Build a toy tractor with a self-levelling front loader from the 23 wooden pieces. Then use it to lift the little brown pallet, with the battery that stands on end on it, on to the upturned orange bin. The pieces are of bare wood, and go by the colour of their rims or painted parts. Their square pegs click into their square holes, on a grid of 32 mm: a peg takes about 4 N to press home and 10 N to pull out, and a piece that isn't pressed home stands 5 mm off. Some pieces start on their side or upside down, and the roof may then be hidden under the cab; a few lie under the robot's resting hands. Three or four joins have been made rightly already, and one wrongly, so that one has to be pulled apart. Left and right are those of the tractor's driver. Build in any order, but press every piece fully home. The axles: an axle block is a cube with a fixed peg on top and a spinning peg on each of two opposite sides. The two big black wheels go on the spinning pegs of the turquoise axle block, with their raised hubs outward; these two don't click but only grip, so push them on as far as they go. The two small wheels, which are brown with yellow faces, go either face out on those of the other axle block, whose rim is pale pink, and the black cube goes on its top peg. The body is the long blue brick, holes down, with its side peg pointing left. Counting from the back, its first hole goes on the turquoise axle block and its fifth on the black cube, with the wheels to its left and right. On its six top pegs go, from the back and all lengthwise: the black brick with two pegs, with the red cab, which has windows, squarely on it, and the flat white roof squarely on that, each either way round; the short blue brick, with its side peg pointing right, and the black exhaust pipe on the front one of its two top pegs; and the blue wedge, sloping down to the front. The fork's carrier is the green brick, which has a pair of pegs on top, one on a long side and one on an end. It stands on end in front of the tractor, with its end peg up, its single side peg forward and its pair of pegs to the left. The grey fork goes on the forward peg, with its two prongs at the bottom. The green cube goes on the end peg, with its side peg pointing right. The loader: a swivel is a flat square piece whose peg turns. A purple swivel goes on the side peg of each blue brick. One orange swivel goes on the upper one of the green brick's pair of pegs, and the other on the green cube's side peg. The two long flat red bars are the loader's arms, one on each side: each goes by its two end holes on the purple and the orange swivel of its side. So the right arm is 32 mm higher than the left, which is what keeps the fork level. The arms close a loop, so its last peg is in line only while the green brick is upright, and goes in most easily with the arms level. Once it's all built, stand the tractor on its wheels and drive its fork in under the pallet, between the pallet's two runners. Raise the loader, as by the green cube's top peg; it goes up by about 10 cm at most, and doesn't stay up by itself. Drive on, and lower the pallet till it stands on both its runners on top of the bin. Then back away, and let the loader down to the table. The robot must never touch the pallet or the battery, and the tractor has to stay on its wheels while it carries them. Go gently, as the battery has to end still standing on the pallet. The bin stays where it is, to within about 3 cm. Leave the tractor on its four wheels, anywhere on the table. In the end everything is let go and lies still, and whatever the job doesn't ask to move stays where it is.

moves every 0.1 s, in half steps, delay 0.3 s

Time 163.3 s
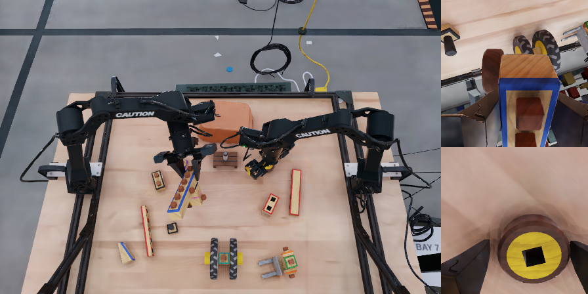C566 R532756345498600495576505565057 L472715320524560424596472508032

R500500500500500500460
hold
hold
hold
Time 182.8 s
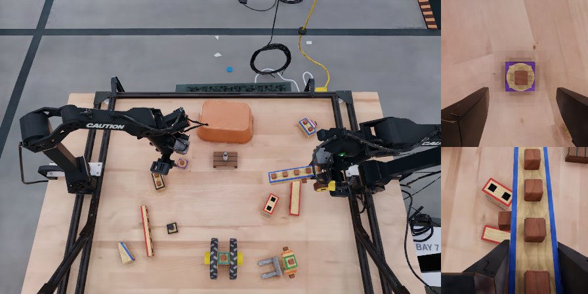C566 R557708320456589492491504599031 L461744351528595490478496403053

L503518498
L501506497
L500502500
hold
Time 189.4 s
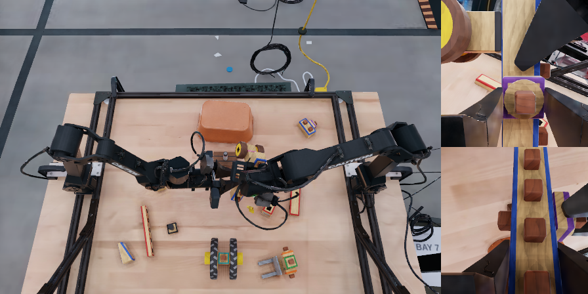C566 R518719326470587540406465505031 L510718326599513508513458410031

hold
hold
hold
L498500501
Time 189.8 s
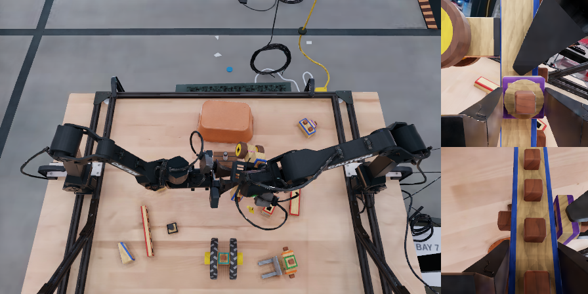C566 R519719326470587540406466505031 L510717326599512508512458410031

R503500501 L498498501
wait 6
R497498499 L484496500
R495496498 L469490499
R496498500 L478494501
L492500502
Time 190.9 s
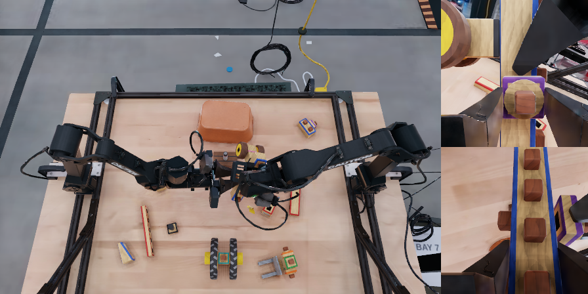C566 R519720326470587540406466505031 L509717326599511508512458410031

hold
hold
hold
L502500503499500503490
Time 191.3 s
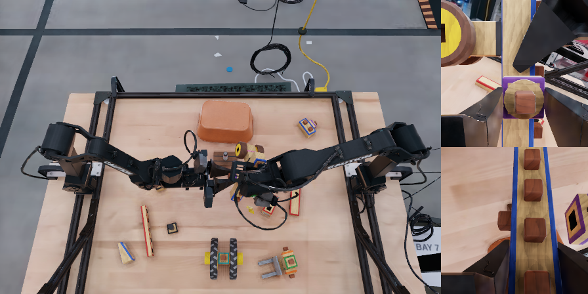C566 R518719326470587540406466505031 L506716326599511508512458410031

L502502503
L504500502
L504500502
L505502502
L507502501
L509504500
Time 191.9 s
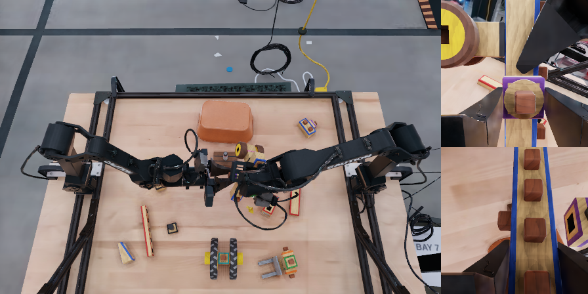C566 R518719326470587540406466505031 L506716327599513508513458410031

L509502500
R500498500501500502490 L509504500
L509502500
R498498501 L507504501
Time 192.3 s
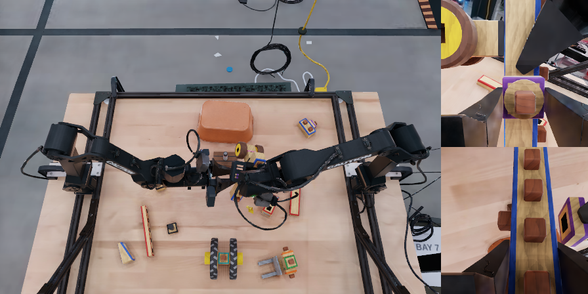C566 R518719326470587540406466505031 L507716327599513508512458410031

R497496499499500503490 L507504501
R499498498 L507504501
L506502499
R498498501 L504502500
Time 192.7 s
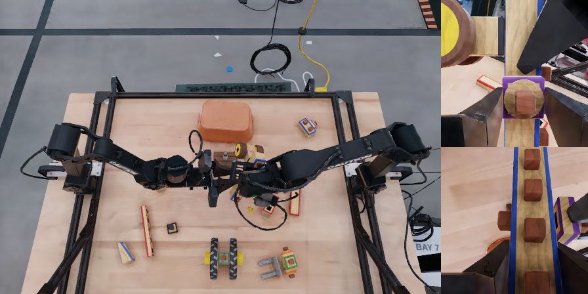C566 R518719326470586540406465505031 L509717327599513508513458410031

R496496500 L504500500
R496494500500500504490 L504504500
R495494498 L504504500
R496494500 L502502499
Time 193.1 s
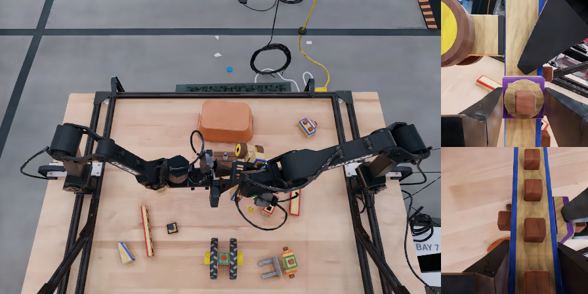C566 R518719326470587540406465505031 L510717327599512508512458410031

R495492498
R494494501
R494494501
R496494500
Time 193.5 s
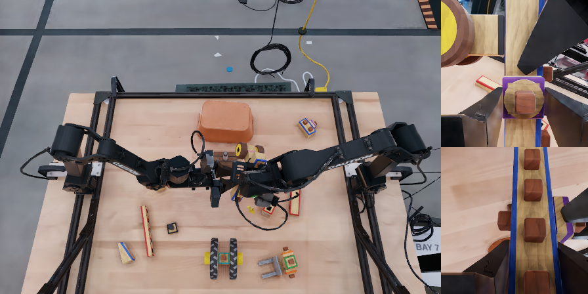C566 R519719325470587540406466504031 L510718327599512508512458410031

R496494500
R495494498
R495494498
R497498499 L500500500
R500500500500500500490 L498498501
R503502501 L498498501
hold
R502502499499500498490 L500498500
R503504501 L498496501
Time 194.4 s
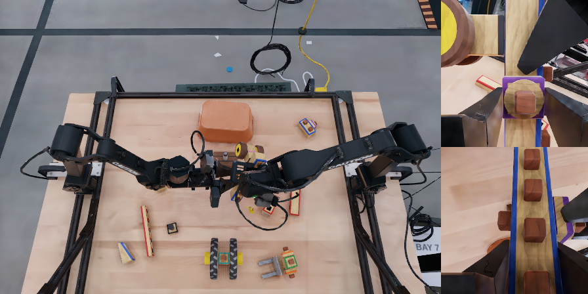C566 R518719325470586540406465504031 L510718327599512508512458410031

hold
hold
hold
hold
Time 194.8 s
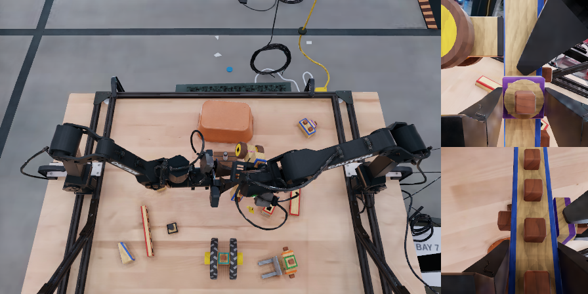C566 R518719326470587540406466504031 L510717327599513508513458410031

hold
hold
hold
R503500501
L497500499
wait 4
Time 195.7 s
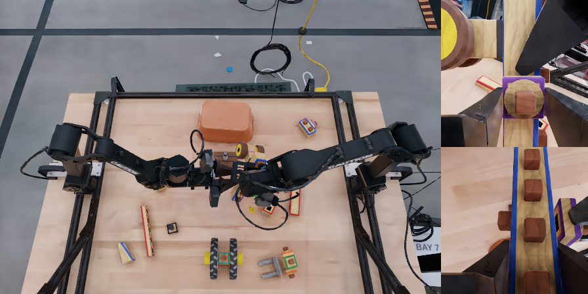C566 R519720326470587540406466504031 L509717327599513508512458410031

hold
R498498501 L485494502
R496496500 L470490501
R496496500 L478492498
L493498499
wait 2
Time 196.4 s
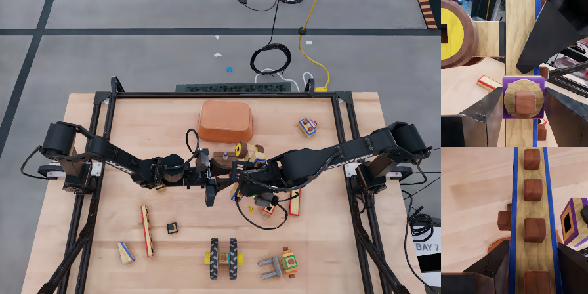C566 R518719326470587540406465505031 L506716327599513508512458410031

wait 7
L500502500
L502502499
hold
L503502501
L506502499
L507504501
L509502500
L509504500
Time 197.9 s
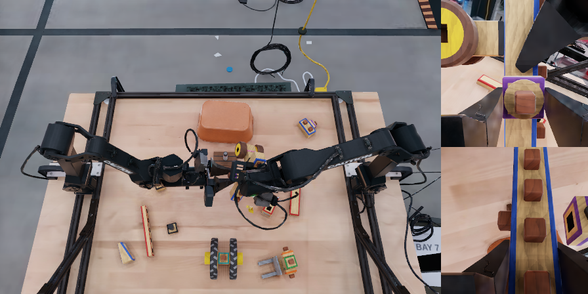C566 R518719326470587540406466505031 L506716327599513508512458410031

L509504500
R499498498501500502490 L507506501
L506504499
R497498499 L507504501
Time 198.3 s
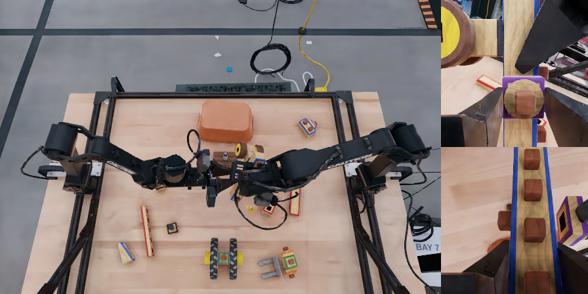C566 R518719326470587540406466505031 L508716327599513508512458410031

L506504499
L507502501
R498498501499500503490 L504502500
R497496502 L504504500
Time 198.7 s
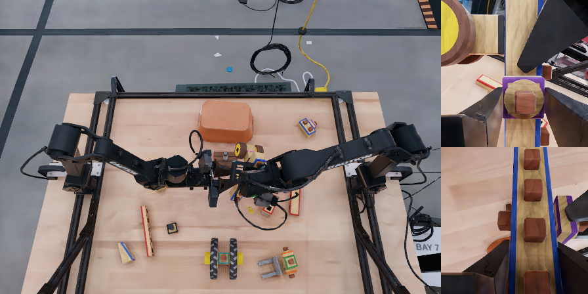C566 R518719325470586540406465504031 L509717327599513508512458410031

R496494500500500504490 L503504501
R495494498 L503502501
R495494498
R496494500
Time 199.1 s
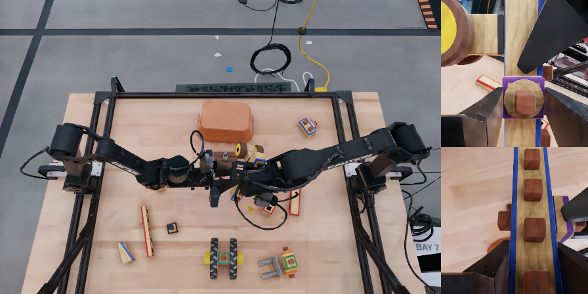C566 R518719326470587540406466505031 L510718327599513508512458410031

R496494500
R496496500
R496494500
R496496500
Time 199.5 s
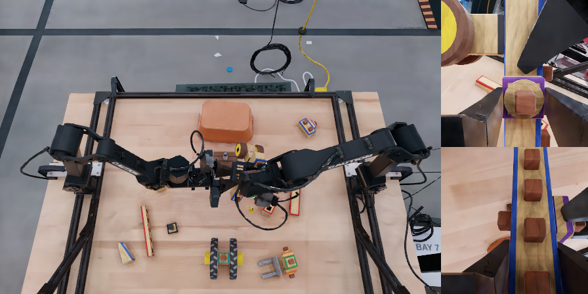C566 R518719326470587540406466504031 L510718327599512508512458410031

R496496500
R496496500
R498498501 L500500500
R503502501500500500490 L499498498
R503504501501500497490 L497498499
hold
R502502499
R504504500499500498490 L500498500
R505504502
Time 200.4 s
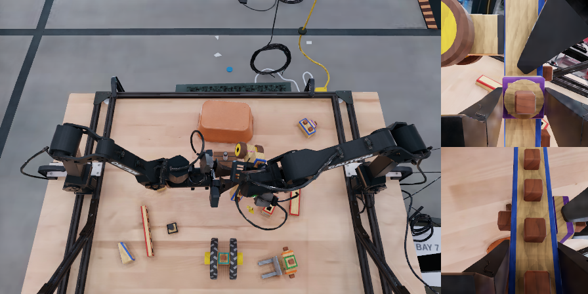C566 R518719326470586540406465504031 L510717327599513508512458410031

hold
hold
hold
hold
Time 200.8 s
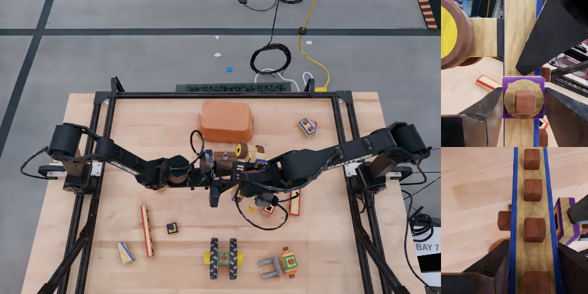C566 R519720326471587540406466504031 L509717327599513508513458410031

hold
hold
hold
L500500500
L498498501501500497490
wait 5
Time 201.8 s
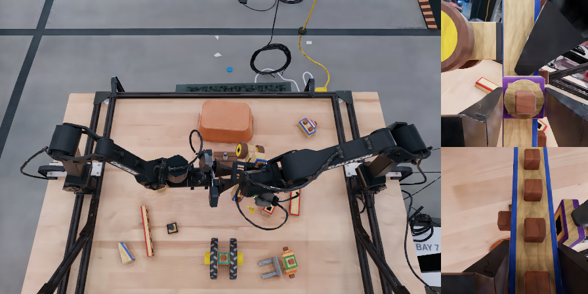C566 R519720326470587540406466504031 L509717327599512508512458410031

hold
hold
R497498499 L484496500
R496498500501500502490 L469490499
L478492501
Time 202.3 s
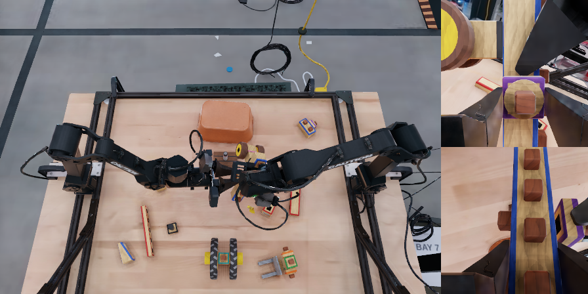C566 R519720326470587540406466504031 L509717327599512508512458410031

L492498502
hold
hold
hold
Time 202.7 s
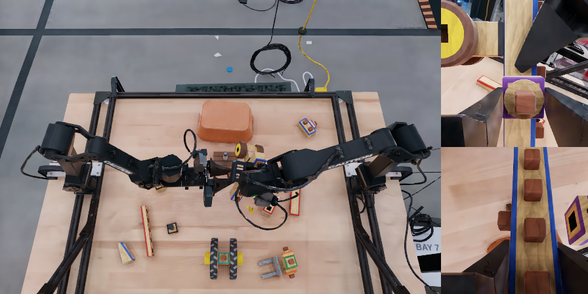C566 R518719326470586540406465504031 L505716327599512507512458410031

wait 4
L502500499
L503500498499500503490
L504500500
L505502502
L506500499
L509502500
L509502500
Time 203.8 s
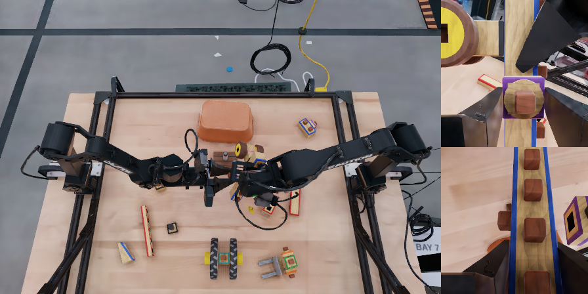C566 R518719326470586540406465504031 L506716327599513508512458410031

L509504500
R500500500 L509504500
R499498498 L507504501
R497496499 L507504501
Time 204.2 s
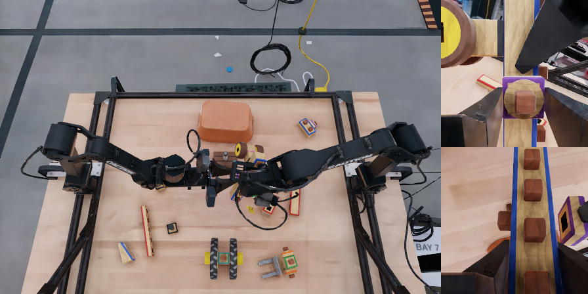C566 R518719326470586540406465504031 L507716327599513508512458410031

R497496499499500503490 L505504502
L506504499
L506502499
R497498499 L506504499
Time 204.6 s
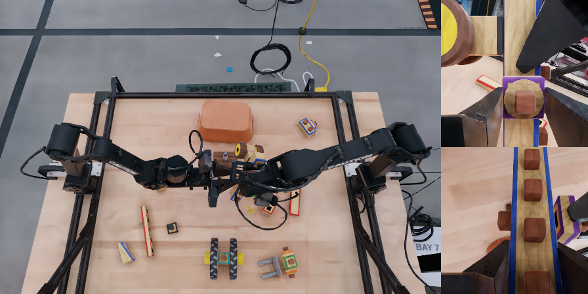C566 R518719326470586540406465504031 L509717326599513508512458410031

R497496499 L504504500
R496494500499502503490 L504502500501500502490
R493496499 L504504500
R495496498 L503502501
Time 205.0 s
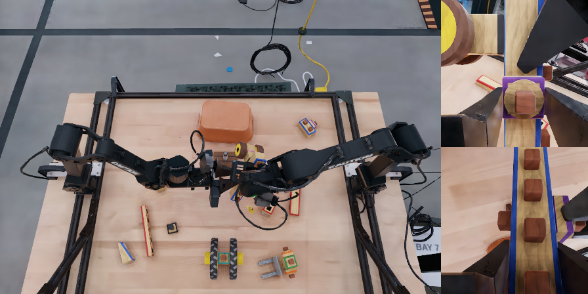C566 R518719326470586540406465504031 L510717327599513508512458410031

R495494498
R494494501
R496494500
R495496498
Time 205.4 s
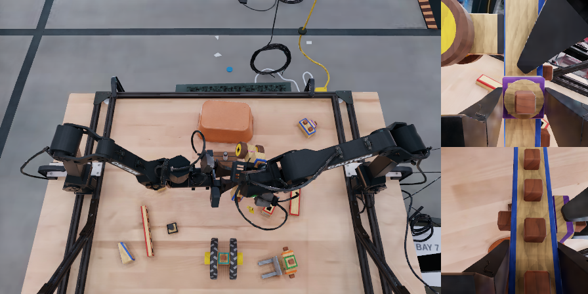C566 R519719326471587540406466504031 L510718327599513508513458410031

R495496498
R494496501
R494494501
R497498499 L500500500
R500500500501500502490 L500498500
R502504499499498498490 L498496501
R500502500 L499496498499500498490
R502502499 L499500498
R504504500501500497490 L498498501
R503502501
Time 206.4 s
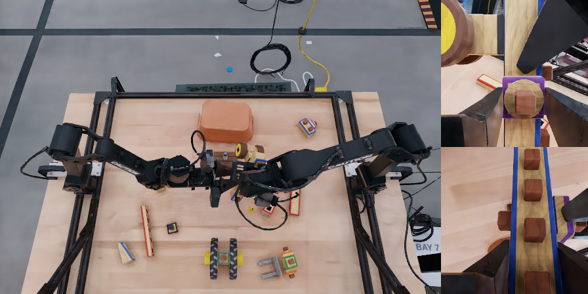C566 R518719326470587540406465505031 L510717327599514508513459410031

hold
hold
hold
hold
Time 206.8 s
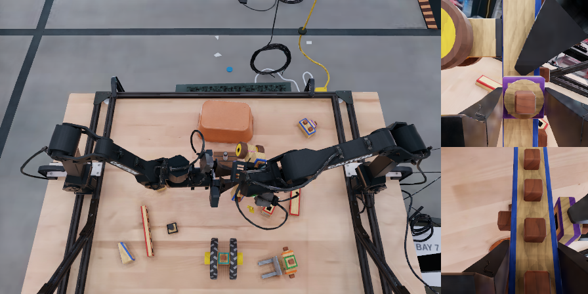C566 R519719326471587540406466504031 L510717327599513508513458410031

hold
R500500500
L499500498
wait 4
R500500500 L484494500
R497496499499500503490 L469488499
R497496499 L478492501
L492498502
hold
hold
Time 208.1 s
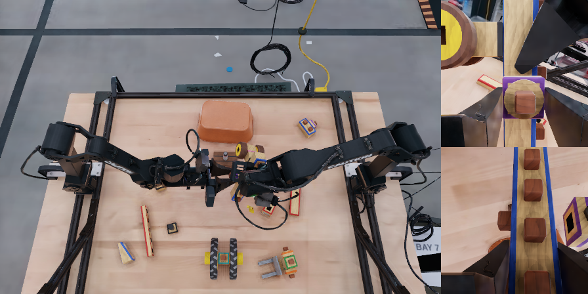C566 R518719326470587540406466504031 L506716326599513508512458410031

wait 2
L503500501
L504498500501498497490
L505500502
L504504500
L504504500
L507504501
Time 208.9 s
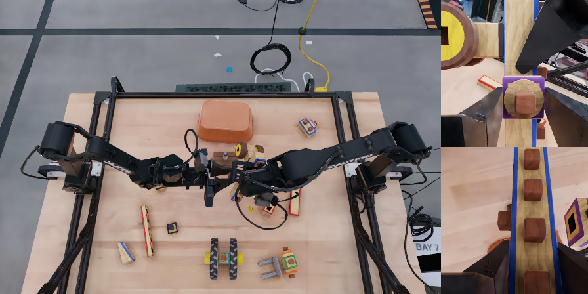C566 R518719326470587540406465504031 L506715327599512508513458410031

L509504500
L509502500
R497500499 L509504500
L509504500
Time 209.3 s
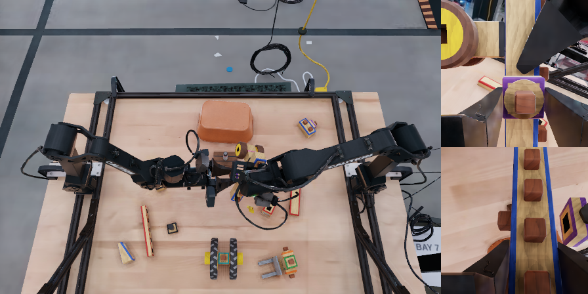C566 R518719326470587540406465504031 L507716327599512509513458410031

R498498501 L506504499
R497498499501500502490 L506504499
L506502499
L506502499
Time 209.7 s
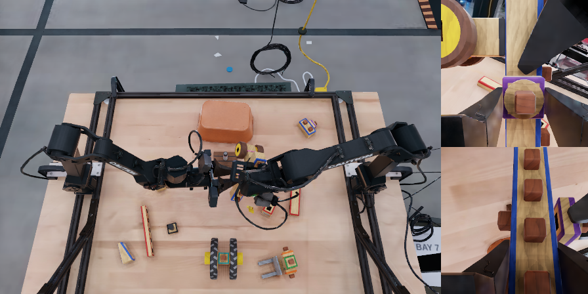C566 R518719326470587540406465505031 L509717327599512509513458410031

R498498501 L506504499
R496496500499500503490 L504504500
R495494498 L503504498
R496494500
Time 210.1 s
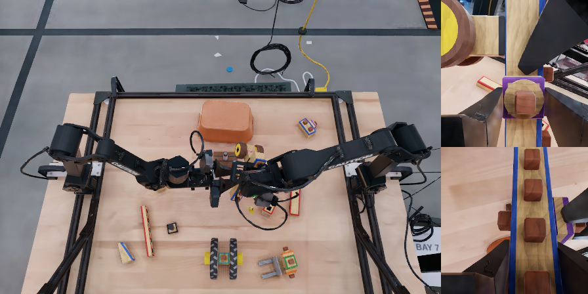C566 R518719325470586540406465504031 L510717327599512509513458410031

R496494500
R494496501
R494494501
R496496500
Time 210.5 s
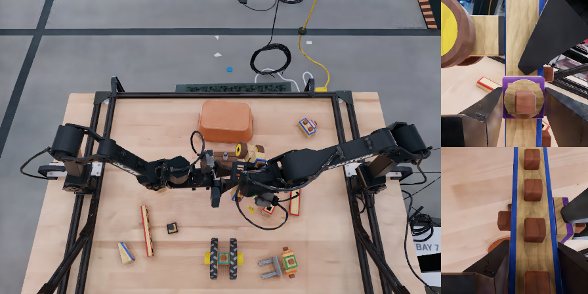C566 R519719326470587540406466504031 L510717327599512509513458410031

R496496500
R496496500
R496494500
R496494500
R497498499 L500500500
R500502500500502500490
R503502501 L498498501
hold
R501504502502500499490 L497498499
R503506501501500497490 L499496498
hold
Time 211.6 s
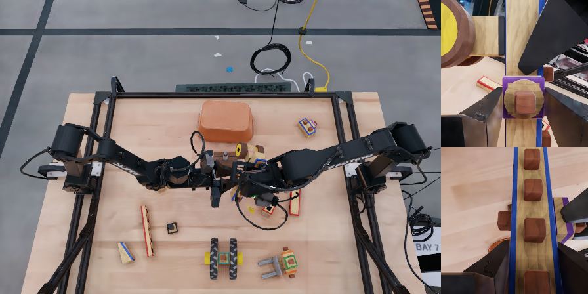C566 R519719325470587540406465505031 L510718327599512509513458410031

hold
hold
hold
L498498501
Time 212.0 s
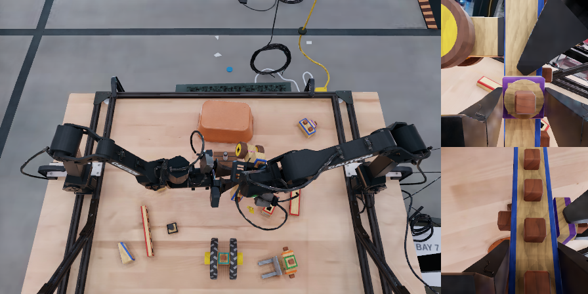C566 R519719326470587540406466505031 L510717327599512509513459410031

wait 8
R498496501 L484494500
R497494499 L470488501
R496496500 L478494501
L493500499
hold
hold
hold
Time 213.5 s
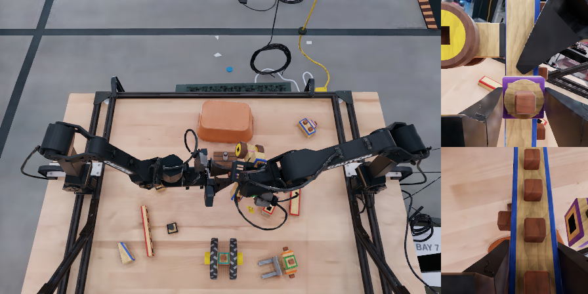C566 R518719326471587540406466505031 L506716327599512509513458410031

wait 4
L501500502
L503502501
L503504501500502500490
L504504500
L507504501
L508504498
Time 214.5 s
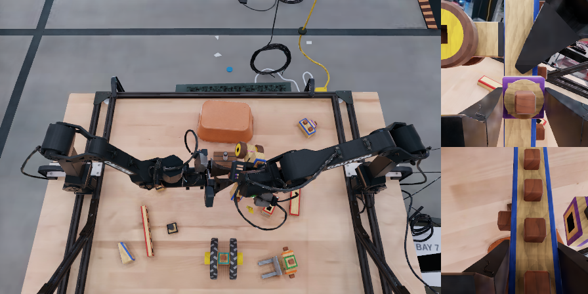C566 R518719326470587540406466505031 L506716327599512509513458410031

L507504501
R502500499499500503490 L507504501
R500498500 L507504501
R498498501 L507504501
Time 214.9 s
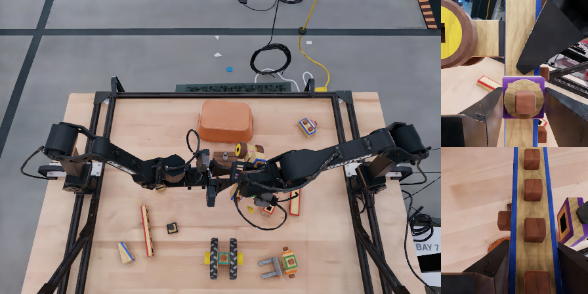C566 R518719326470587540406466505031 L507716327599512508512458410031

R497496499 L504504500
L505504502
L507504501
R498498501 L506504499
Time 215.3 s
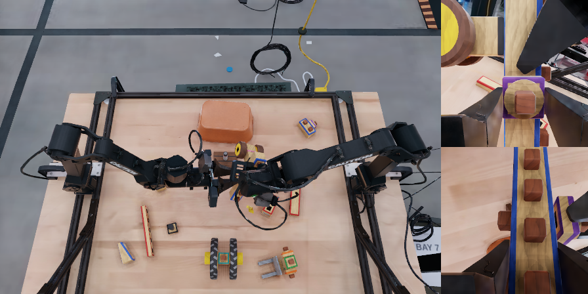C566 R518719326469586540407465505031 L509717327599512508512458410031

R496496500500500504490 L504502500
R495496498
R496496500 L503502501
R496494500
